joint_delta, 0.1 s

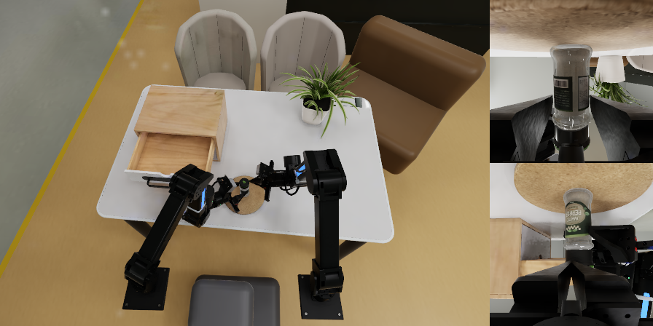R joints 7 138 66 12 -58 -59, 396 -48 113, 12 90 -43, -99 14 0, 0. L joints -26 162 56 94 33 6, 388 -12 67, 52 -83 -21, 85 53 1, 42. Camera -93 -48 1090, 51 3 -86, 4 -100 -1

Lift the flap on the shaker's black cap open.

R517476484518507531500 L500500500500500500458
